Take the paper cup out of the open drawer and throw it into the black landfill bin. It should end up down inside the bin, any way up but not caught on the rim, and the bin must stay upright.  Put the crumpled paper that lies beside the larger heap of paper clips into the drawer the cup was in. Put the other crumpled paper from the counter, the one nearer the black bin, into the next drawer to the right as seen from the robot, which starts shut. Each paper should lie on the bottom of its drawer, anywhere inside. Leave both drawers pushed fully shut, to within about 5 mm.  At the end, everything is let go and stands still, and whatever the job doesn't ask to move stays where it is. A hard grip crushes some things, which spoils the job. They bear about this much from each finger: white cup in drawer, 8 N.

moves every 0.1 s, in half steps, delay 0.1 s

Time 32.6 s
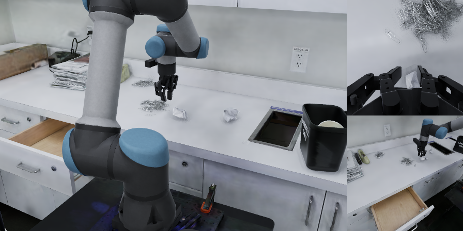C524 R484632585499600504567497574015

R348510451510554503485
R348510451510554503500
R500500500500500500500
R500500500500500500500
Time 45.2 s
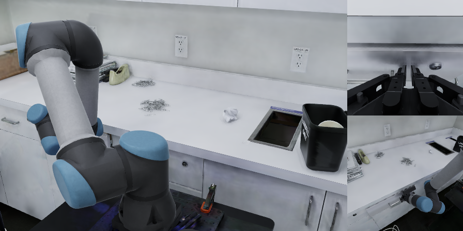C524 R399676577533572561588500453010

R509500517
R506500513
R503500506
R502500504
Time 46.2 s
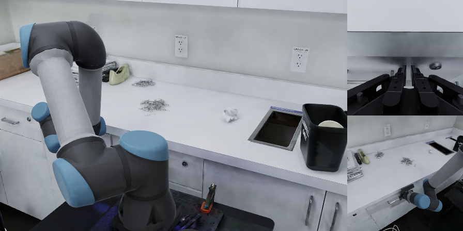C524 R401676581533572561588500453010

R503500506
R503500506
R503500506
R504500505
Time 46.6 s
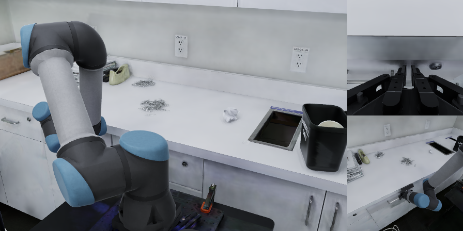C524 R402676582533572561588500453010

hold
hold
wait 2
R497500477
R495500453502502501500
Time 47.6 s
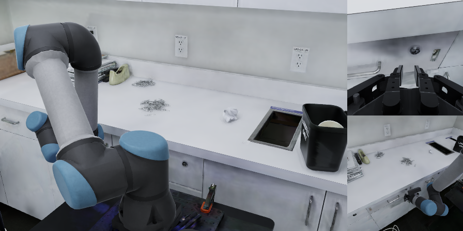C524 R407676567545562564576511436022

R572498447553568505500
R570500448553566505500
R565500452548560505500
R558500455544556505500
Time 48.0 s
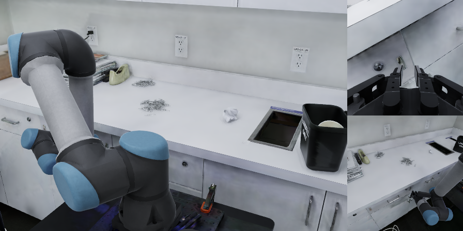C524 R421676559570544557543538418022

R551500460537548503500
R548496465537546503500
R546496469537544503500
R546494469537546503500
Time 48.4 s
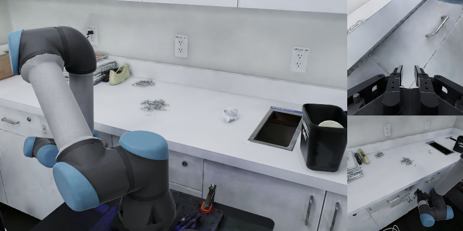C524 R429677552583535544520555419022

R551494467539548504500
R556494468543550506500
R575502470547556507500
R590508473550560506500
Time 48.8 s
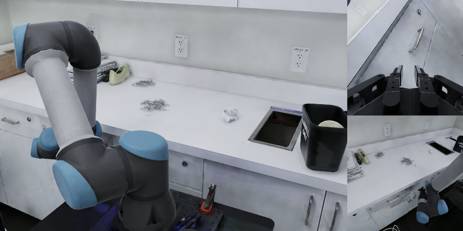C524 R440678546593528524495573432022

R585512485539548504500
R571514493529534503500
R538508499512514503500
R515504497504506500500
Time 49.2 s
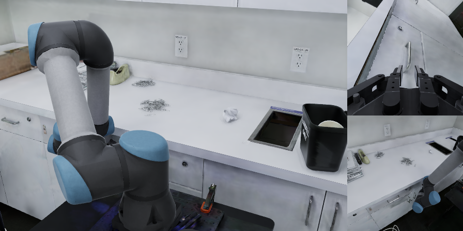C524 R454680543596527504477586454022

hold
hold
hold
hold
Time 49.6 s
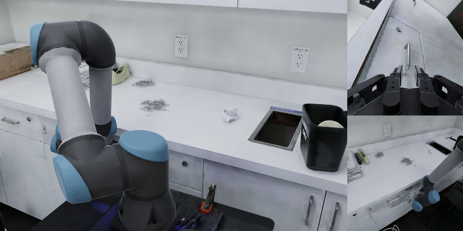C524 R455680543596527503477586455022

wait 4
R513502501
R530506501
R550512501
R559514502
R559516502
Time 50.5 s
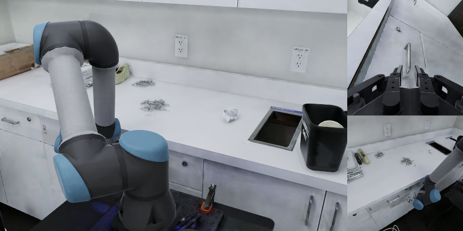C524 R460681543596527503477586455022

R553516501
R536514498
R524510498
R513506498500502500493
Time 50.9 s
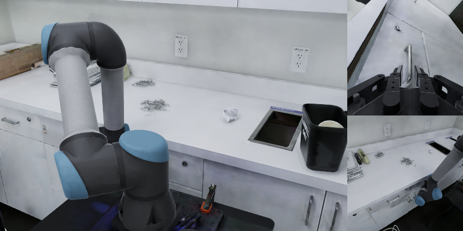C524 R468683544596527503477586456022

R512504500500502500493
R508504498500502500494
R505504499
R504504498
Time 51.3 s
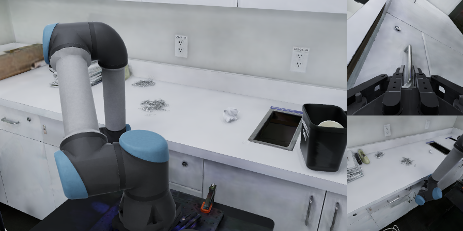C524 R469684544596528503476587456015

R504504498
R503504499
hold
hold
hold
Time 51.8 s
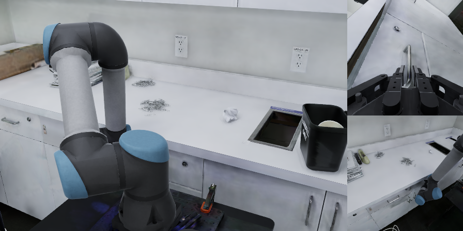C524 R470684543596528502476587456015

R496500491
R491500483
R479500460
R470498448
R456498421
R447498404
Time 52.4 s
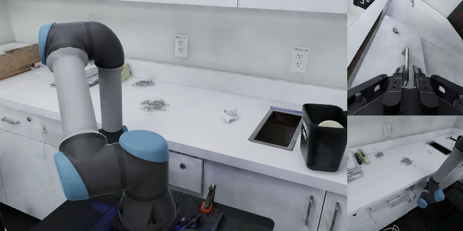C524 R466684535596527502476587456015

R441498391
R441498391
R449498408
R456498424
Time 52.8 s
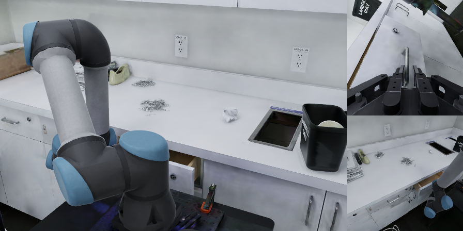C524 R457684518596527502477587456015

R473498452
R483498469
R491498488500500500507
R492498491500500500507
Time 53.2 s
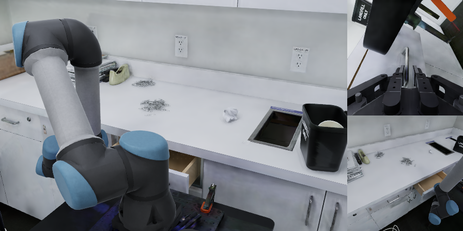C524 R452684510596527502477587456016

R494498494500500500506
R498498496
hold
hold
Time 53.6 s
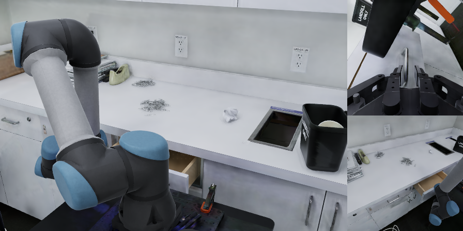C524 R452684509596527502477587456022

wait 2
R477494503
R457492507
R417480516499498502500
R393470521
R407430525491488511500
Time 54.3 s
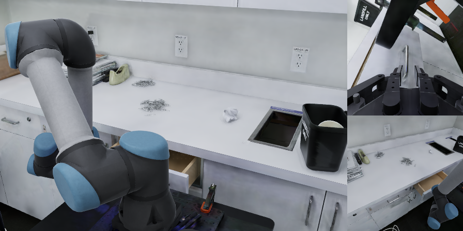C524 R440681511596528503477586455022

R439398525483478520500
R482362527476466530500
R496352528474462533500
R521356531471460534500
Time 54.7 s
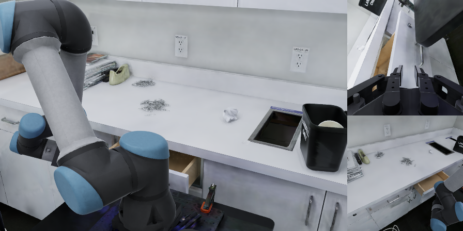C524 R433660515589543514473575440022

R533370535470460536500
R557400540469462533540
R568420542471464534540
R587446546470464531540
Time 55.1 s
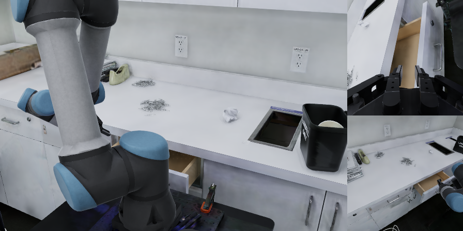C524 R439641521575562523475559423030

R595456548472464532540
R610468553470462531535
R618470555471462534522
R632472560467458536509
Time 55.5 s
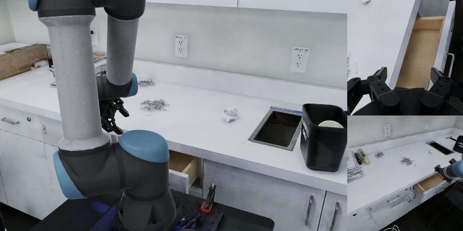C524 R459633531551582525487536408085

R638470562466456538500
R643472565466456538500
R645472566470458536500
R645478568473460531500
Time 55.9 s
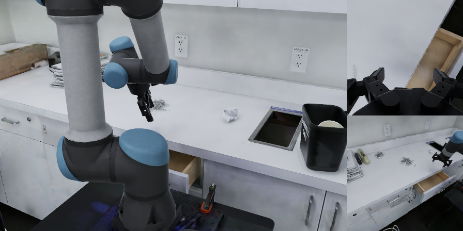C524 R481629541527595517504517402085

R646482567475460527500
R648490568478462522500
R648492568482464519500
R650498569485466514500
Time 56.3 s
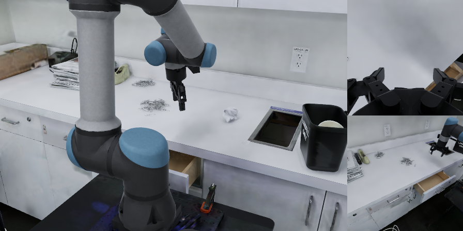C524 R507626553507600506527504404085

R650502569488468512500
R650510569492470507500
R650514569495472504500
R641518564497476501500
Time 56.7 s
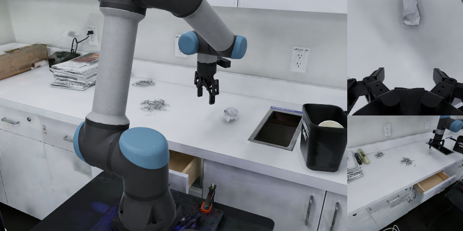C524 R536626567500600500548500412085

R636518561500478500500
R604516544500482500500
R578512534500486500500
R538508515500494500500
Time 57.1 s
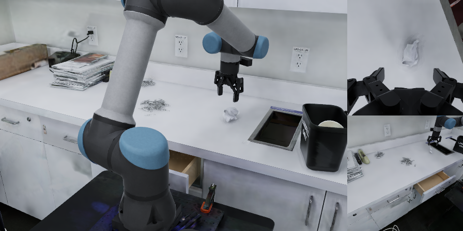C524 R555628575500600500557500418085

R519504507
R505504499
R505502499
R505502499
R504502498
hold
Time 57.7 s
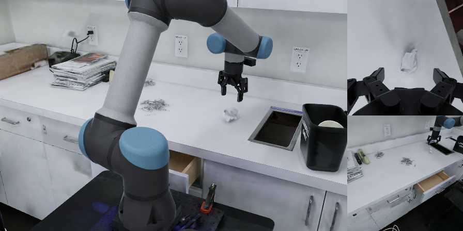C524 R558629577500600500559500419085

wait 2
R499526497499512502500
R496550495499522502500
R496584495500522500500
R496596495500514500500
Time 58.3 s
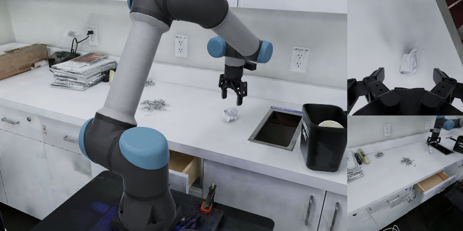C524 R558634576499600500552500415085

R497584498
R497560498
R498530499500500500460
R497518498500500500460
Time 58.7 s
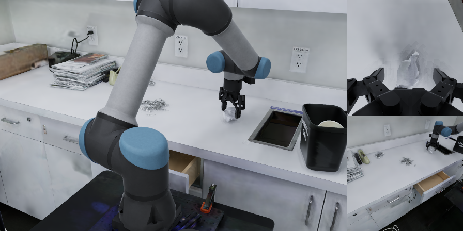C524 R558647576500600500548500412084

R497506498498500499460
R497506498497500501460
R497504498499500502460
R497502501500500500460
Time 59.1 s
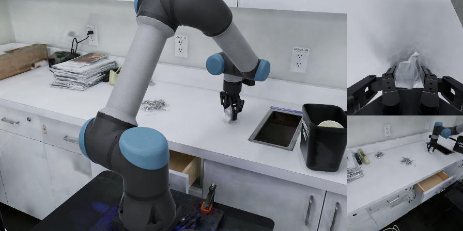C524 R558649576500600499548500412035

R497500501500500500471
R497500501500500500471
R497500501500500500471
hold
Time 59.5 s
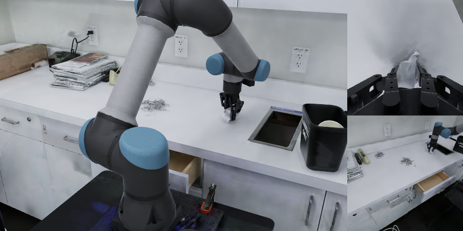C524 R558649576499600499548500412029

hold
hold
hold
R497478498
R493456496
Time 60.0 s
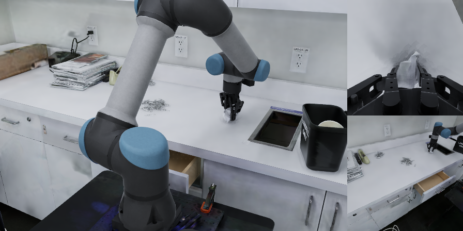C524 R558649576500600499548500412029

R472418488503496499490
R454398483503494499490
R411416467506488494490
R380452451507482492490
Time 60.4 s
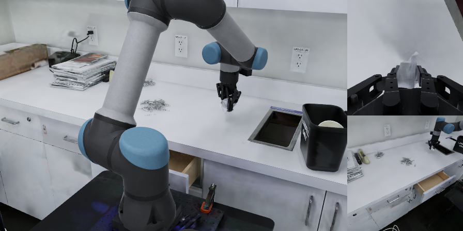C524 R550633572500600501551500414029

R354490441510478490490
R354502441509476492490
R352510440510478490490
R351510439510476490490
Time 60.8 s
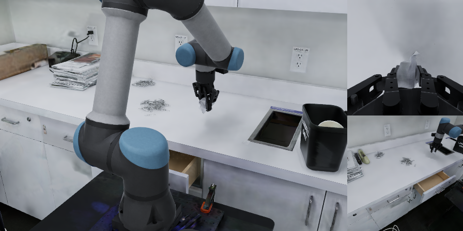C524 R527633563505600506561502421029

R352510437510476490490
R351510439510476490490
R353510438510478490490
R351512439510478490490
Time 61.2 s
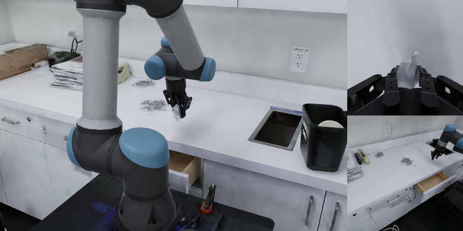C524 R497635550510598515574503432029

R353512438508476491490
R352512437509476489490
R353514438510476490490
R352518440510478490490
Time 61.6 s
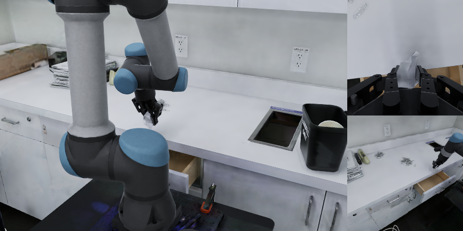C524 R470638539514597522583501444029

R381550461508480493490
R408578479507484492490
R460610505505492496490
R491616520
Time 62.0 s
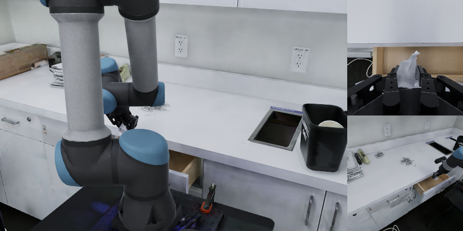C524 R452650535515595529588500453029

R516622532
R519622534
R519618534
R519614534
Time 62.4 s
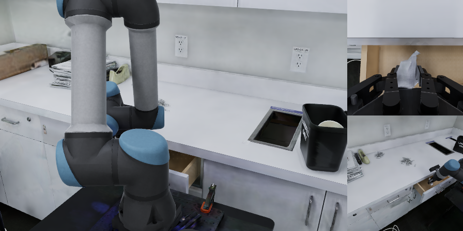C524 R454669540515595529588500453029

R514584527
R511558520
R506526510500500500530
R503514506500500500530
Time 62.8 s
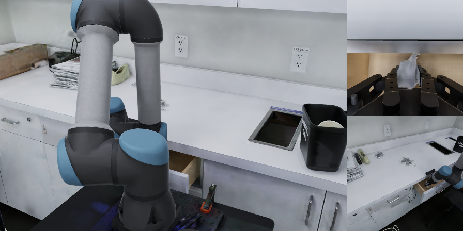C524 R457684544515595528588500453029

R502504504500500500530
R502502504500500500521
R501500503500500500508
R502500501
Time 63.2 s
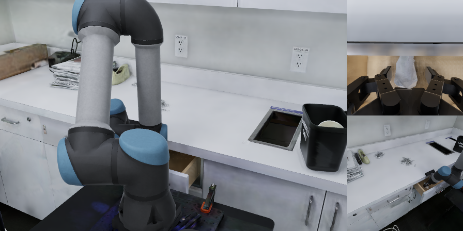C524 R457684544515595528588500453059

hold
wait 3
R497480494
R493462489
R486418476
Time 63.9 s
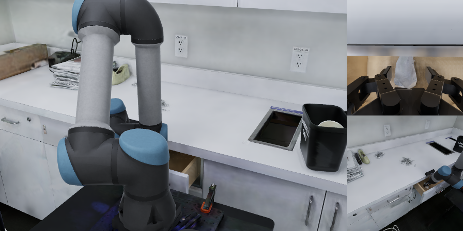C524 R457683544515595528588500453059

R482392467
R468374456503500499460
R458380453504500498460
R420420442513500494460
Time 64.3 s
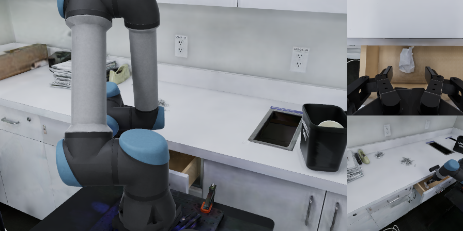C524 R451662537515594529588500453041

R393458438520500489469
R368498432527498486485
R372508435528500484493
R405552452531500483500
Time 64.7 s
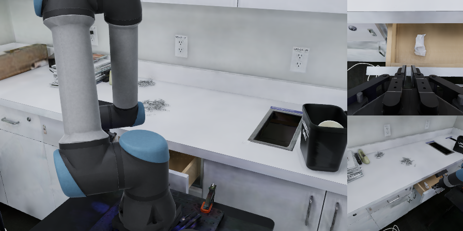C524 R434657528521589541588500453010

R438586471534500481500
R482606499531500483500
R499596513527500486500
R516560528516500493500
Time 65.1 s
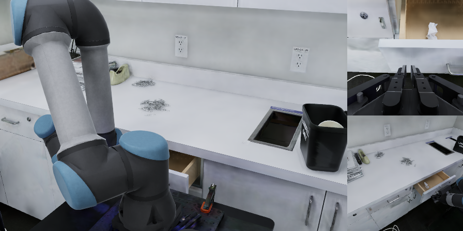C524 R424671523530576557588500453010

R518528529507498495500
R514502524
R511502518
R509502517
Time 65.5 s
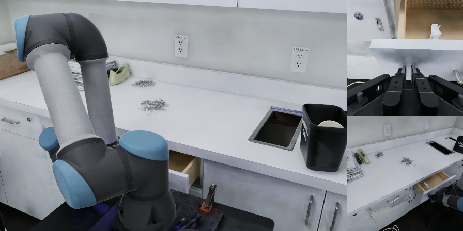C524 R426676528532572561589500454010

R513500521
R518500533
R523500541
R529500554
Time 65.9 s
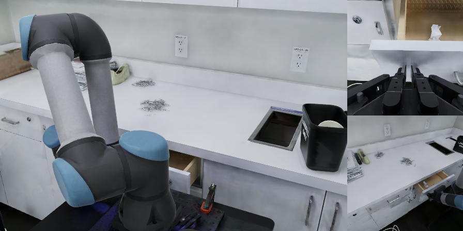C524 R429676533532572561589500454010

R532500560
R538500570
R540500574
R538500570
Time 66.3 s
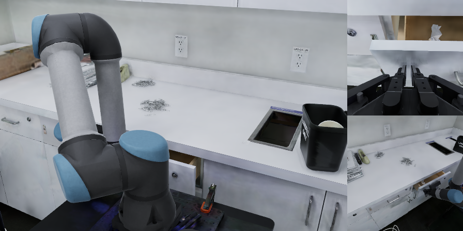C524 R435676545532572561589500454010

R534500564
R528500551
R525502545
R517502531
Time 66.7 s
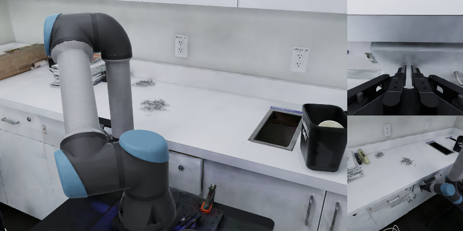C524 R440676555532572561589500454010

R512502523
R509500512
R506500510
R504502505
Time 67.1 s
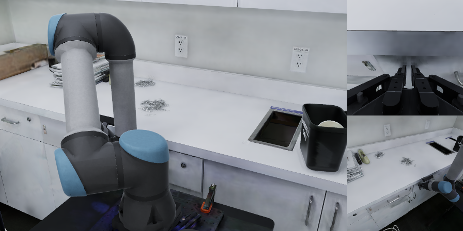C524 R442676558532572561589500454010

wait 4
R502500501
R502500504
R503500506
R503500506
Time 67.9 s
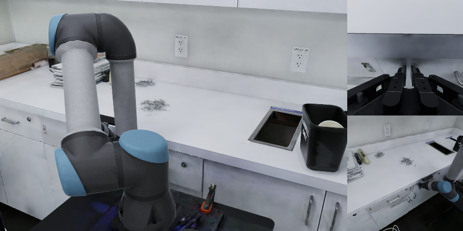C524 R443676559532572561589500454010

R504500505
R502500504
R502500504
R502500504
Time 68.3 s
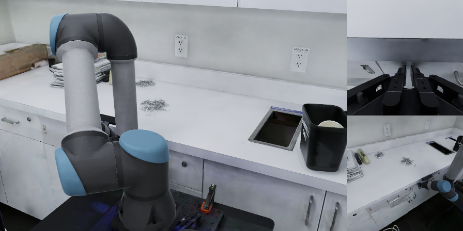C524 R443676560532572561589500454010

hold
hold
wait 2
R489490480
R477482459
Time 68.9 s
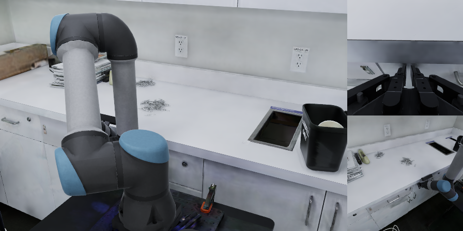C524 R443676560532572561589500454010

R466444439500500500540
R463414432500500500540
R469406442500500500540
R475422455500500500540
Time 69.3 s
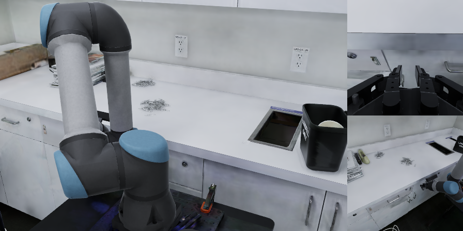C524 R438666550532572561588500453031

R487458479500500500540
R493480489500500500534
R498498496500500500521
R498498496500500500508
